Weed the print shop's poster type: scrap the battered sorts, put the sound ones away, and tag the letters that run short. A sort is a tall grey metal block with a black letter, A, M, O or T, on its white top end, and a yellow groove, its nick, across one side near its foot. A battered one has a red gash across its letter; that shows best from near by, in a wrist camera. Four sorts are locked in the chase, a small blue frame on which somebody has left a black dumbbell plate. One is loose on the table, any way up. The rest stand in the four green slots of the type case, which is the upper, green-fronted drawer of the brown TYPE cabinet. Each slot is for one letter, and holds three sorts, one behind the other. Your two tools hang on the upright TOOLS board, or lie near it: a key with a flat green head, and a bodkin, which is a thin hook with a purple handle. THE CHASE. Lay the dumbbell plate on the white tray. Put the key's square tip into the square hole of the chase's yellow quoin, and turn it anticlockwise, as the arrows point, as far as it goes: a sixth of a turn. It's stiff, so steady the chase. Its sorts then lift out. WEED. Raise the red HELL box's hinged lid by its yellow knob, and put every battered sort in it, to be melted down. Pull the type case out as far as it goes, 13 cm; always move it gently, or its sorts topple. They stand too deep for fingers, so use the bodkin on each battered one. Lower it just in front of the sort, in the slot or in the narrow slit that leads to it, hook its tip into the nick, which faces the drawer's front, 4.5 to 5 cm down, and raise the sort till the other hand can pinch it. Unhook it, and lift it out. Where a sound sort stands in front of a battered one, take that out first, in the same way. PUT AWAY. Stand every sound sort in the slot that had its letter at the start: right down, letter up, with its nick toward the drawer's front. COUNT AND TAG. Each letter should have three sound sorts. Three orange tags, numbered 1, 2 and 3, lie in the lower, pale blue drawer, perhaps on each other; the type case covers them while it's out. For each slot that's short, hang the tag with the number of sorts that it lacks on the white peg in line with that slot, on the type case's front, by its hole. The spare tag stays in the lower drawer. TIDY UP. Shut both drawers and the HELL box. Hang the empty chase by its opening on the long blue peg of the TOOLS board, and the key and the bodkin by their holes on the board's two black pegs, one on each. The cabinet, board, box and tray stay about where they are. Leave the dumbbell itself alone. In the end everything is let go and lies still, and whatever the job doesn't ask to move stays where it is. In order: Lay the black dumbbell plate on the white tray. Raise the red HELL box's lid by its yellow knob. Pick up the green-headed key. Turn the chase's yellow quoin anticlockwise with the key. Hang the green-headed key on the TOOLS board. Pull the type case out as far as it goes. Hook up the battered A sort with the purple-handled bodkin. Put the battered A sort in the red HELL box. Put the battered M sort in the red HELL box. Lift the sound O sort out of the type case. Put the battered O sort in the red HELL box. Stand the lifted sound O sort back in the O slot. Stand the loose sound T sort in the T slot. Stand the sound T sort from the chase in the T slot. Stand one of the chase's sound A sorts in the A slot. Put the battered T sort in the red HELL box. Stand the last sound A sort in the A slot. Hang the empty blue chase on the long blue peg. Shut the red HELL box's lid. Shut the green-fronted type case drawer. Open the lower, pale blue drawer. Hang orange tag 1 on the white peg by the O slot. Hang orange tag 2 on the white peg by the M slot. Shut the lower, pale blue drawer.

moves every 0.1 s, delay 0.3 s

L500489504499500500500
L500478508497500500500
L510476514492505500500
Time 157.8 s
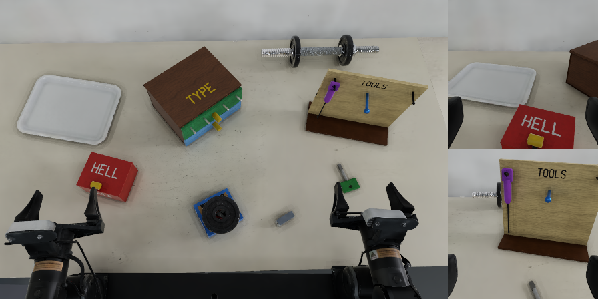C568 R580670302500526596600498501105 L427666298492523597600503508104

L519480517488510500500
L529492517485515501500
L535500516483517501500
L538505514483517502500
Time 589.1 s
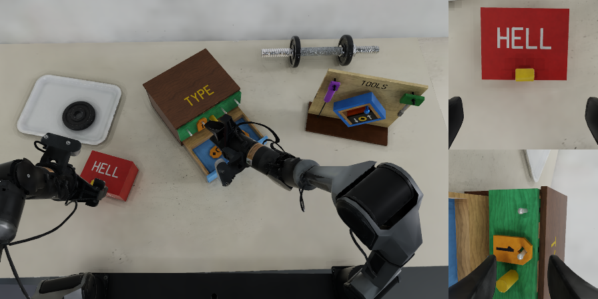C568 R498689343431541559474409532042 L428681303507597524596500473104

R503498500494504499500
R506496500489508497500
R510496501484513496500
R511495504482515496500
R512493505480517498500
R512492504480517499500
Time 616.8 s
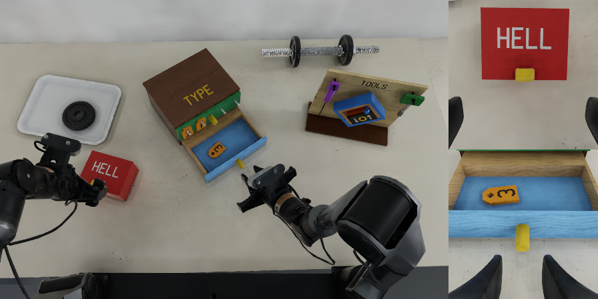C568 R523706320451555567581501559033 L428681303507597524596500473104

hold
hold
hold
R497503504
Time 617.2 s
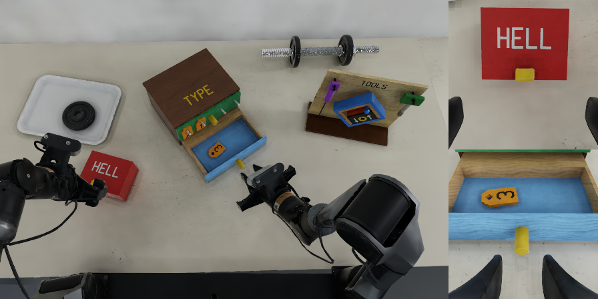C568 R522706321451555567581501559033 L428681303507597524596500473104

R494505508
R491508512
R490510514
R491509513
R492508511
R494506509
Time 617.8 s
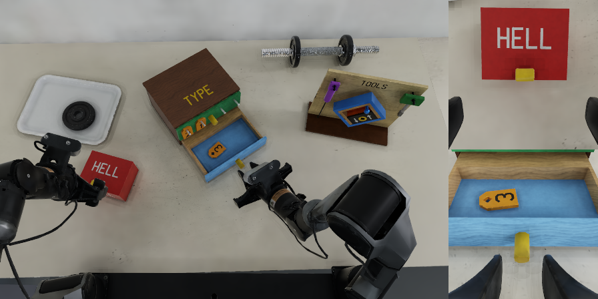C568 R519709325451555567581500559033 L428681303507597524596500473104

R496505507
R498503504
R499501501
hold
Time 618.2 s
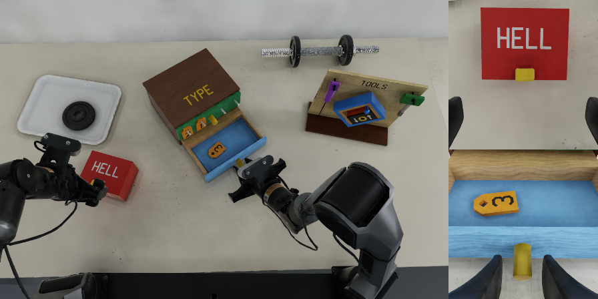C568 R517711327451555567581500559033 L428681303507597524596500473104

hold
R500500500500500500474
R500500500500500500474
R500500500500500500488
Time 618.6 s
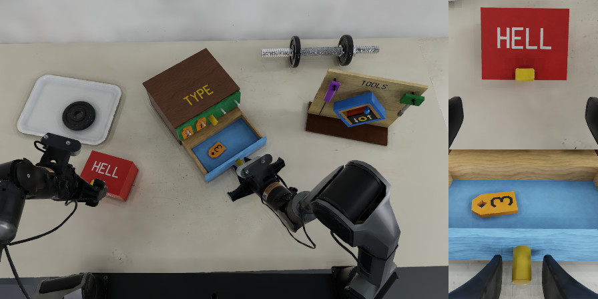C568 R517712328451555567581500559026 L428681303507597524596500473104

R500500500500501500494
R500500500500501500494
R500500500500500500493
R496499507
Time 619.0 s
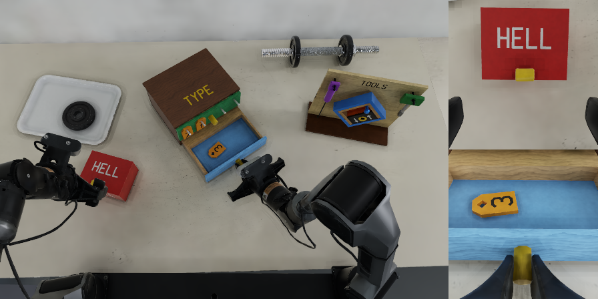C568 R517712328451555567581500559014 L428681303507597524596500473104

R492499513
R486499522
R482499528
R479498532
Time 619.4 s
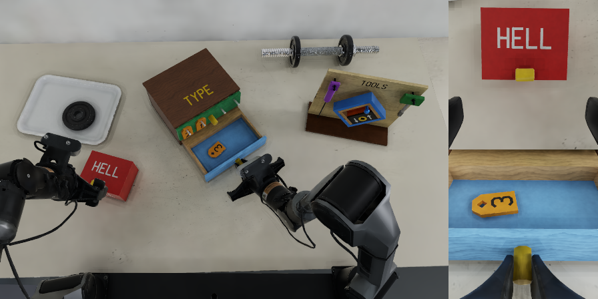C568 R515712330451555567581500559014 L428681303507597524596500473104

R478498533
R479499532
R481499529
R486499521
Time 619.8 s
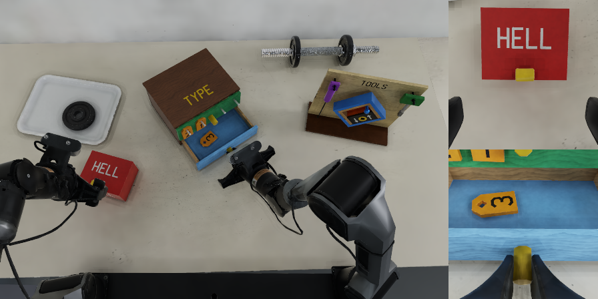C568 R508712340451555567581500559014 L428681303507597524596500473104

R489499517
R490499515
R491499514500500500490
R494499509
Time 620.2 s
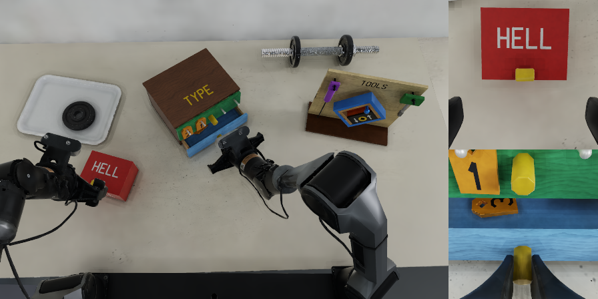C568 R504712347451555567581500559014 L428681303507597524596500473104

R495499507
R495499507
R495499508
R495499508
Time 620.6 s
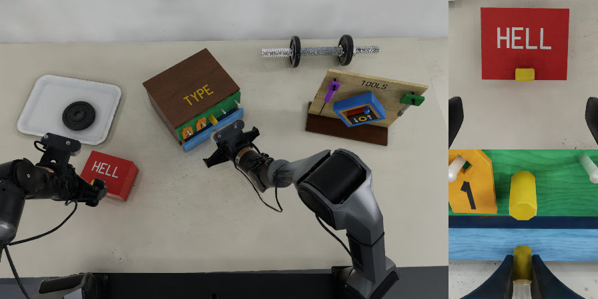C568 R501712350451555567581500559014 L428681303507597524596500473104

R495499507
R495499507
R496499506
R497499504
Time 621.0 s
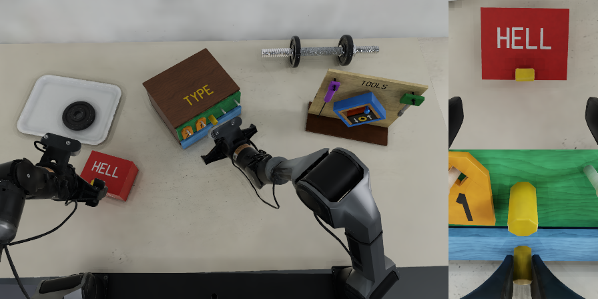C568 R500712352451555567581500559014 L428681303507597524596500473104

R498500502
hold
hold
hold
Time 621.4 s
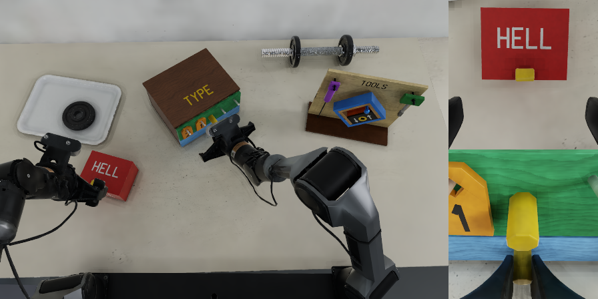C568 R499712353451555567581500559014 L428681303507597524596500473104

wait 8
R499499501500500500519
R499499501500500500519
R499500501500500500513
R501502499
R502502498
R502502498
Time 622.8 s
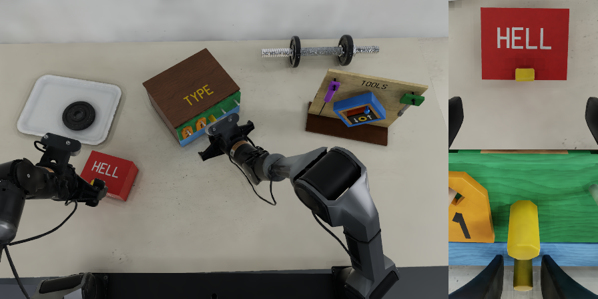C568 R498711354451555568581500559031 L428681303507597524596500473104

R501501499
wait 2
R504496491
R508490483
R513481475500500500526
R515471473501500501526
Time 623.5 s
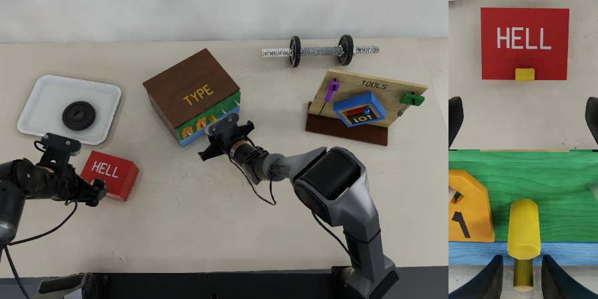C568 R499712353451556567581500559031 L428681303507597524596500473104

R514465474502499501540
R514464475502499501540
R511471479501500501535
R508478483500500501516
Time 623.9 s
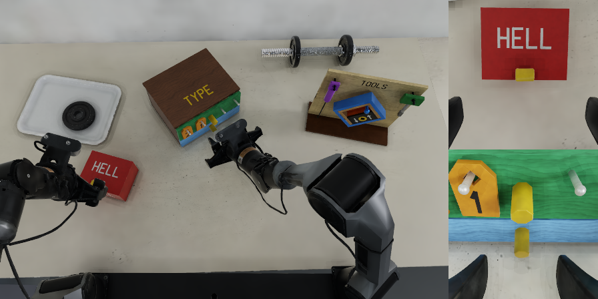C568 R505703345451556567581499559079 L428681303507597524596500473104

R504488490500500500505
R502494494
R500498496
R500498497
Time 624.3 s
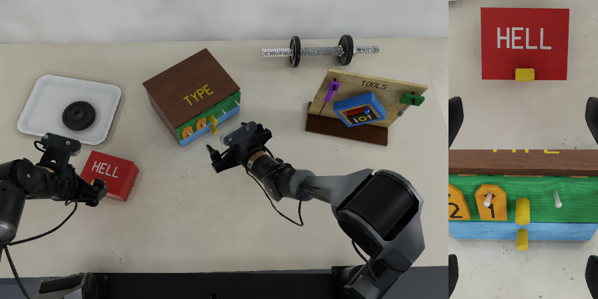C568 R508697341451555568581499559103 L428681303507597524596500473104

R499498497
R499498498
R499498498
hold
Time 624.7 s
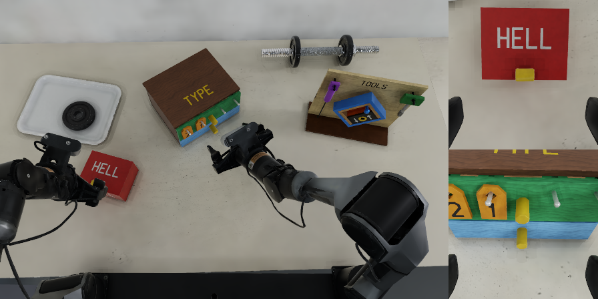C568 R508696340451555568581499559103 L428681303507597524596500473104

hold
hold
hold
hold
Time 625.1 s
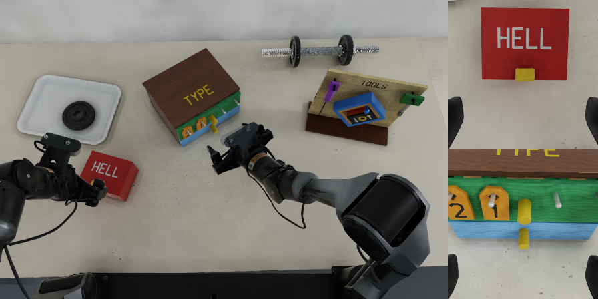C568 R508696340451555568581499559103 L428681303507597524596500473104

hold
hold
hold
hold
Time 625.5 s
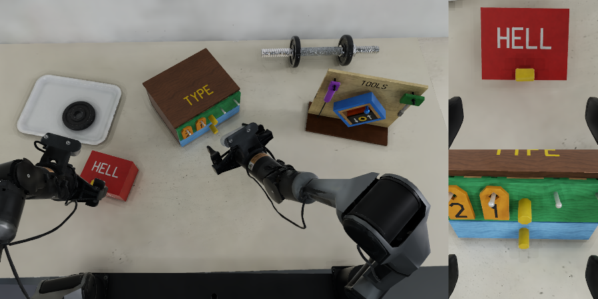C568 R508696340451555568581499559103 L428681303507597524596500473104

hold
hold
hold
hold
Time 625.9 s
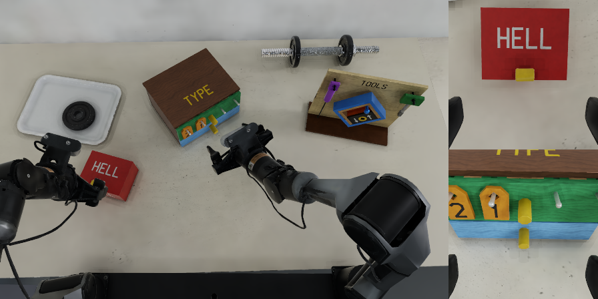C568 R508696340451555568581499559103 L428681303507597524596500473104

hold
hold
hold
hold
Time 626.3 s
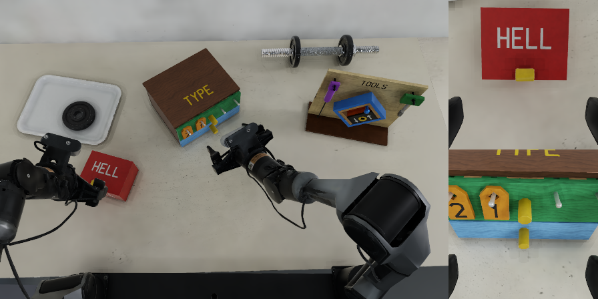C568 R508696340451555568581499559103 L428681303507597524596500473104

done
